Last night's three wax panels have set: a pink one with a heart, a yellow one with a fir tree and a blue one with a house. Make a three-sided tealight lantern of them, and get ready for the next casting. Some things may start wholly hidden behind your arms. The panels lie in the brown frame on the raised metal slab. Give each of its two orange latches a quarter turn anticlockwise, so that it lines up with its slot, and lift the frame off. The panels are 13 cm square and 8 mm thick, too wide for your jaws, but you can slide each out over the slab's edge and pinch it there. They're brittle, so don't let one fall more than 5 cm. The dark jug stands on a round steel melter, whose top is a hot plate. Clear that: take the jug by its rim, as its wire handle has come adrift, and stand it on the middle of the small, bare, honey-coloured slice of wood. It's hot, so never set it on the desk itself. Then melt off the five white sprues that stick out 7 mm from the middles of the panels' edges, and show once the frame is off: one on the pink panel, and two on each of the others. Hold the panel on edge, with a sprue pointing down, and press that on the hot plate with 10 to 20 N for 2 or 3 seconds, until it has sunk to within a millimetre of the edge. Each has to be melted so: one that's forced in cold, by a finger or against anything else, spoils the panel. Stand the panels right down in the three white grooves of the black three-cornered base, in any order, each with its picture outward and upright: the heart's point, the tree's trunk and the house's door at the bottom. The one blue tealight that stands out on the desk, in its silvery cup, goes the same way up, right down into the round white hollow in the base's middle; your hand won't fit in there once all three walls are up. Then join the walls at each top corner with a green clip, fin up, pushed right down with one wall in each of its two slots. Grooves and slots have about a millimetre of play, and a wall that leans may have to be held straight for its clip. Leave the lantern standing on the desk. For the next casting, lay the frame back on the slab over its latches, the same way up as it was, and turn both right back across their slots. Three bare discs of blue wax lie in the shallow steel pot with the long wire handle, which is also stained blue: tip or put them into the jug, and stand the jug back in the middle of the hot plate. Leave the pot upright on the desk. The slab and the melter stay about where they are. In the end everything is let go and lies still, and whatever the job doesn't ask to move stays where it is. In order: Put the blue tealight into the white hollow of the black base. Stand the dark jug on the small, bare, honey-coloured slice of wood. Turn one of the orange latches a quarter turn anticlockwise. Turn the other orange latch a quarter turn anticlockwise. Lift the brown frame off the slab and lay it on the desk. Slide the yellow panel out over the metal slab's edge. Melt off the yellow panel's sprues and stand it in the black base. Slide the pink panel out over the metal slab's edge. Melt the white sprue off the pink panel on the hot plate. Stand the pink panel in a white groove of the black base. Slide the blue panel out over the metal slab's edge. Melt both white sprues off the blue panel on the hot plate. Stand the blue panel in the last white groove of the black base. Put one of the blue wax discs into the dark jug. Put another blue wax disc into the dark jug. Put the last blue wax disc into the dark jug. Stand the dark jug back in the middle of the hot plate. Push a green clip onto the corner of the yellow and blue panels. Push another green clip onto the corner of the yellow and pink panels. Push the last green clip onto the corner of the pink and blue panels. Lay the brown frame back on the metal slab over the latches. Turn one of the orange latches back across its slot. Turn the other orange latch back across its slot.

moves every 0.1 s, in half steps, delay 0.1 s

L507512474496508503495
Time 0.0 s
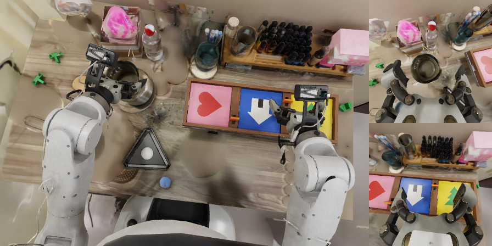C580 R576679299503556582600499497121e565675176 L458675319527558577594501466121e423670199

L515526448495516505495
L521542417492524510488
L527552395488530510490
L529556387486534511485
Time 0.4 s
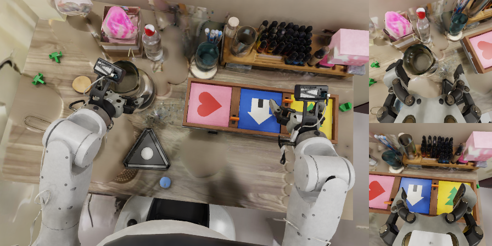C580 R576679299503556582600499497121e565675176 L461681307534562570588504454111e419668191

L529558387486534513490
L529558385486532513485
L531558382486534513490
L529556383486534513485
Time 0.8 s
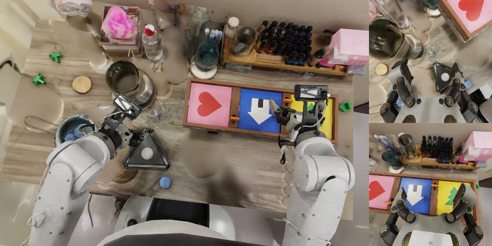C580 R576679299503556582600499497121e565675176 L467692284544572554574506433094e411661178

L529556383486534513490
L531556382486534511485
L531556382486534511490
L529556385486534513485
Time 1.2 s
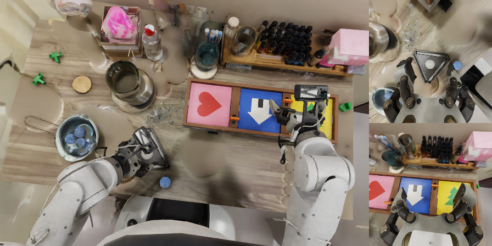C580 R576679299503556582600499497121e565675176 L473703261548580536555504417077e403654170

L529556385488534510490
L525546404489528508489
L518538421489522508494
L511520459495512505500
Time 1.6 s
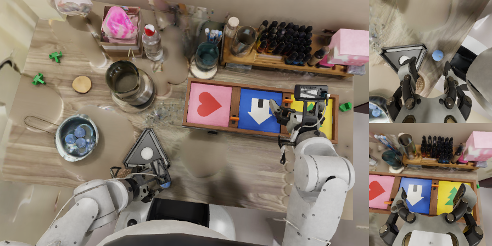C580 R576679299503556582600499497121e565675176 L479713241548586520536501407062e399649167

L503508485
hold
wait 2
L508518500
L517536503
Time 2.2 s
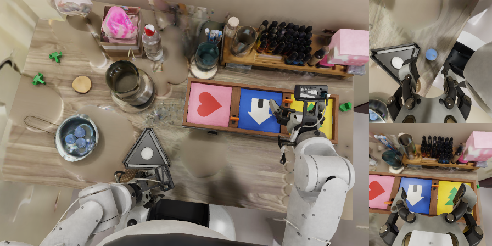C580 R576679299503556582600499497121e565675176 L480715237547587517533500406060e399649168

L522536506
L520530506
L518526507
L516526507
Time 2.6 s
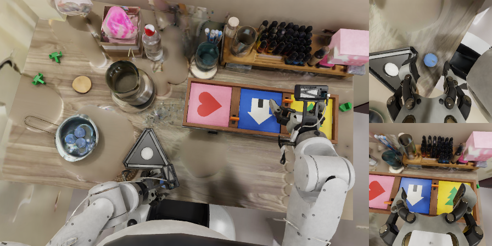C580 R576679299503556582600499497121e565675176 L483722238547587516533500406060e402652169

L511514506500498500460
L505504503500498500460
L502498502500500498460
L500500502500500498465
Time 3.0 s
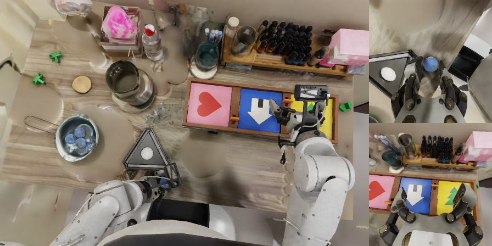C580 R576679299503556582600499497121e565675176 L485725238547587517533500406035e403654170

L500500502500500500465
L500500502500500500465
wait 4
L500466500
L500434500
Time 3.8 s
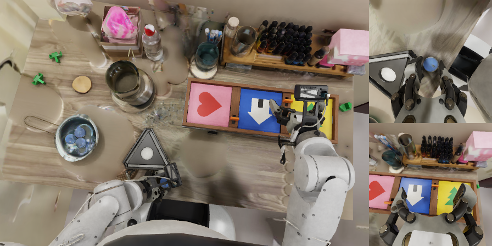C580 R576679299503556582600499497121e565675176 L484724238547587516533500406035e403654171

L494434520502496498490
L480454534502494500490
L456472569502488500490
L440478601502484500490
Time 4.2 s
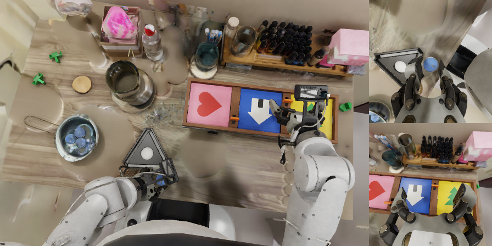C580 R576679299503556582600499497121e565675176 L482714243547587517536499407035e403654171

L432494604502484502490
L441502595502484502490
L462528558502490502490
L481546530
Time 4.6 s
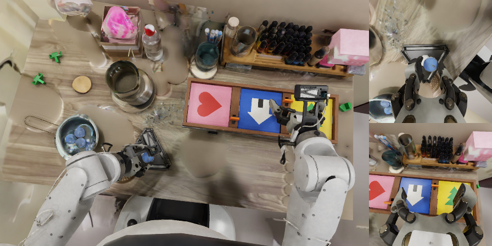C580 R576679299503556582600499497121e565675176 L470713261545586522545499411035e403658178

L493534505
L498510500
hold
hold
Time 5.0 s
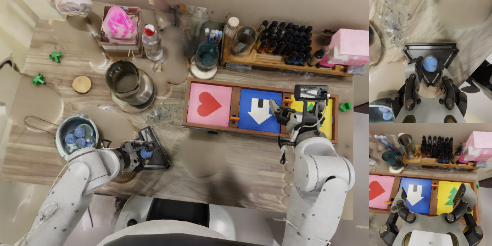C580 R576679299503556582600499497121e565675176 L469719263544587523546500411035e403658179

L500504500
L500510500
L500510498
L500504498
L500508500
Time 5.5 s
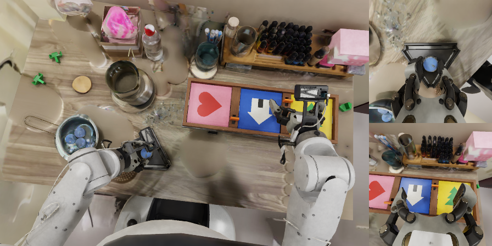C580 R576679299503556582600499497121e565675176 L469720263544586523546500411035e403658179

L500514500
L500514500
L500508500
hold
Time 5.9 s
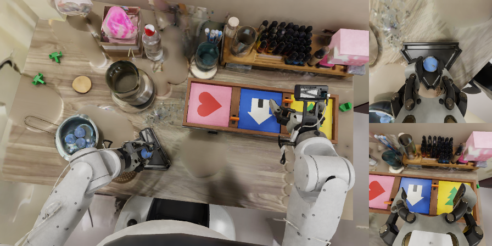C580 R576679299503556582600499497121e565675176 L469722263544587523546500411035e403659179

hold
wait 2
L500500500500498500517
L500500500500498500517
L500500498500500500515
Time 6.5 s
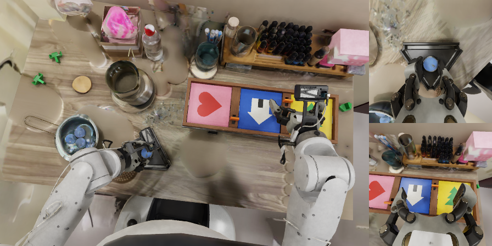C580 R576679299503556582600499497121e565675176 L469722263544587524547500411042e403659179

hold
hold
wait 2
L486472492
L473444487
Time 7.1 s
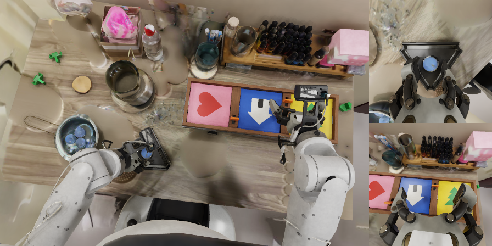C580 R576679299503556582600499497121e565675176 L468721263544587523546500411051e403658179

L471430509498498502500
L473428530
L475410564501498504496
L473400582500498508500
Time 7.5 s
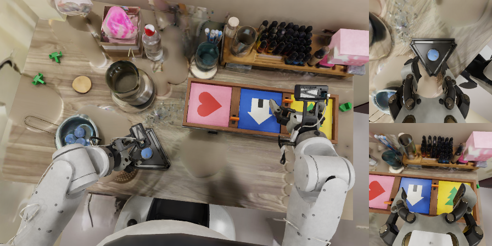C580 R576679299503556582600499497121e565675176 L463708264543588521547498412051e399657183

L476390598501498508493e451496648
L478390598501498508495e410444670
L467406604500500512495
L462418611499500514500
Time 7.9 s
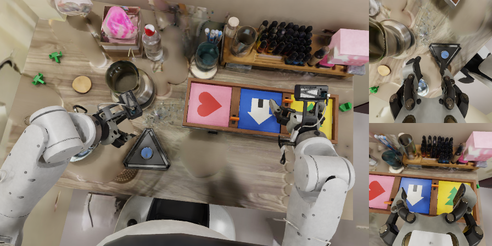C580 R576679299503556582600499497121e565675176 L458687282538590519548498413044e389653210

L463442625496498513500e467404638
L458464632497496515500e490414622
L456494634495496515500
L462514631494496513500
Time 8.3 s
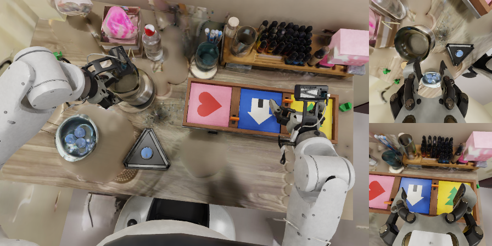C580 R576679299503556582600499497121e565675176 L451678306529594516549500413042e384637236

L471522607494496509500
L476520588495496507500
L489510549
L497502517e502486512
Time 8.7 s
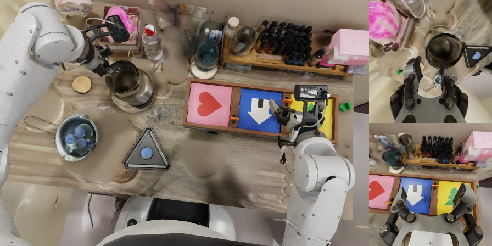C580 R576679299503556582600499497121e565675176 L445683325523596513551500414042e391633250

Le494488503
hold
hold
hold
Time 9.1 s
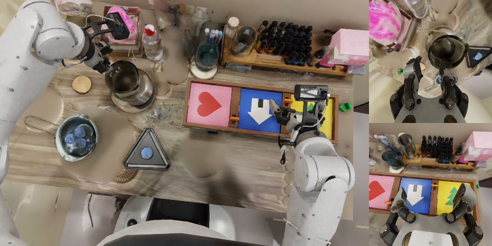C580 R576679299503556582600499497121e565675176 L445683327522597513551500414042e392632251

L504520501
L509542504500498500500
L511550502
L511542502e499488506
L509536502e496480509
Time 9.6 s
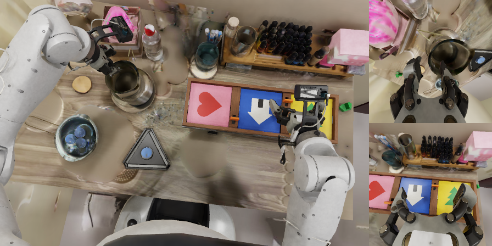C580 R576679299503556582600499497121e565675176 L446690328523596514552500415042e393633251

L501532504
L500518502500500502460
L502506500500500500460
L502502500500500500470
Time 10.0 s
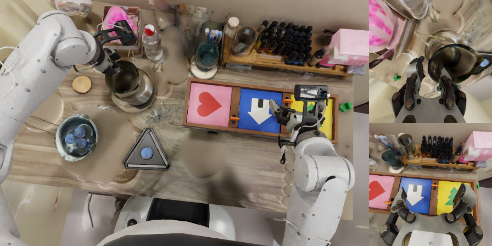C580 R576679299503556582600499497121e565675176 L447694328522597514552500415020e393632252

L500502500500500500489
L500502500500500500490
L500502500500500500490
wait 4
L500470498
L500438498
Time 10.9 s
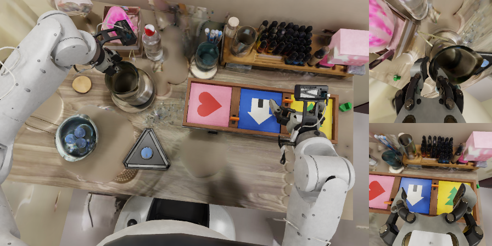C580 R576679299503556582600499497121e565675176 L447694328522597513552500415010e392631252

L483436507502492500490
L465454509504486497490e468458494
L423480504500472498490e450456475
L395490504500462500490
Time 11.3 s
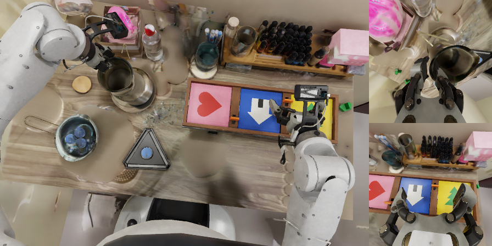C580 R576679299503556582600499497121e565675176 L441686328522596515559499419010e388626251

L378508503500456500490
L380520500500456498490
L384538500498458498490
L386550501498458498490
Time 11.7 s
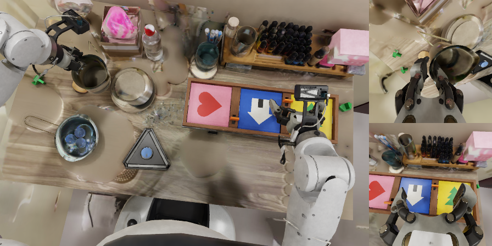C580 R576679299503556582600499497121e565675176 L418689329517596520581498441010e379622243

L398556499498462498490
L406556499500466498490
L443552501500478498490
L473550499500490498490
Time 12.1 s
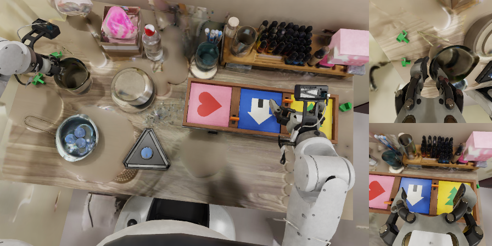C580 R576679299503556582600499497121e565675176 L398701329512597523593497463010e377622239

L498528500
L500508500
L501494504
L501494504
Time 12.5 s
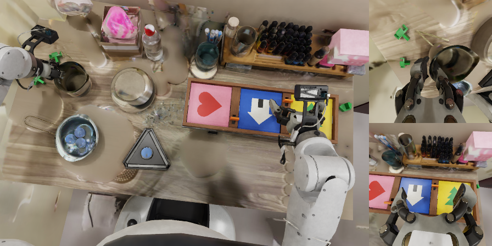C580 R576679299503556582600499497121e565675176 L396706328512597523594496465010e377624239

L503494504
L503494504
L503494504
L503494504
L503494504
L501494504
L501496504
L500498502
L500498502
hold
L501504504497500496490
L499510504495500493490
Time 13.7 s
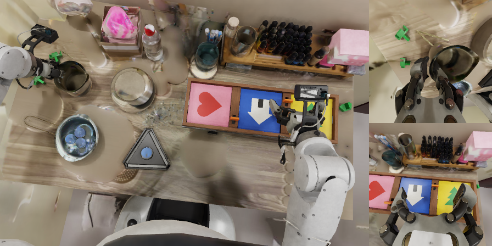C580 R576679299503556582600499497121e565675176 L396706329513596523594496465010e377624239

L499506504497498494490
L499506504
L501508504498500498490
L502510502
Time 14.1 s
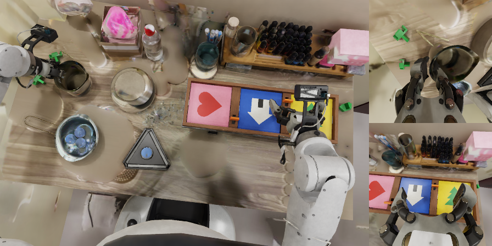C580 R576679299503556582600499497121e565675176 L396708329516597521594493465010e379625240

L500510500
L500506500
L500504498
hold
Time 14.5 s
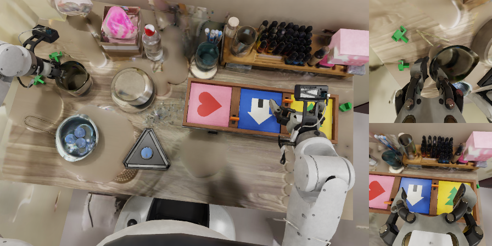C580 R576679299503556582600499497121e565675176 L396709329516597520593492465010e380626241

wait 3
R502506502484502501484 L500502500500500500524
R506514501466504502484 L500502500500500500524
R510508510454506505464 L495478495500500500520
R512510512444506504472 L492454487500500500505
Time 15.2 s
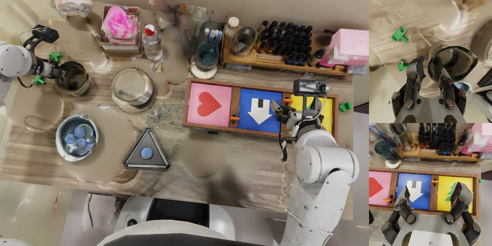C580 R577683297503571570600501495102e570673184 L396708329516597520593492465030e379625241

R513508516442506503460e786330613 L488440488
R547526499429508491472e765270623 L489440486
R573528490430512487467e673276616 L495464493
R582518493439516489480e592312601 L498488498
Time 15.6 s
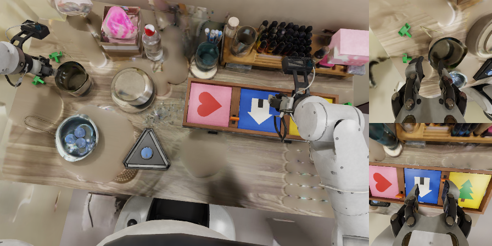C580 R570686300496592540600507495055e601653205 L394698327516596521594492465033e375620238

R567500502466514490489e541388557
R543488512492508491500
R509494504
hold
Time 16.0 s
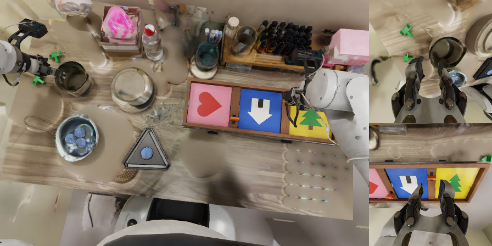C580 R580687299502598520599500488040e611632216 L394697327516596521594492465033e375620237

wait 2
R503520504
R503540507
R499548504
R494544503e499494504
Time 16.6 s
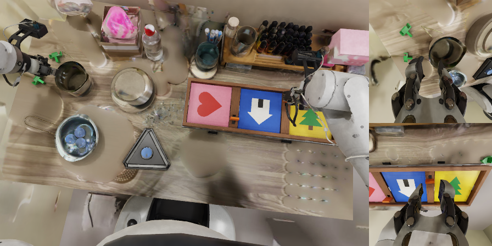C580 R581691301503598521599500487040e611633216 L394697327516597521594492465033e375620237

R494524501500498500460e503488506
R504506501502500498460
R503496504502500500472
R501496504502500500474
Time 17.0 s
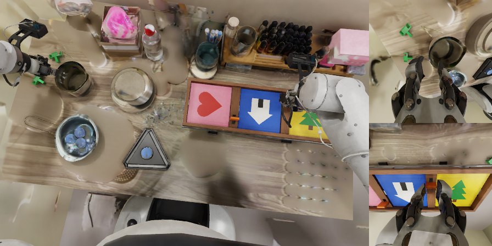C580 R580696300502598520599500488027e611633217 L394697327516597521594492465033e375620237

R501498504502500500474
R501498504502500500473
R501496504
R501496504
R501498504502478500490
R499498504502456500490
R499496504502448500490
R499496504502446500490e510476500
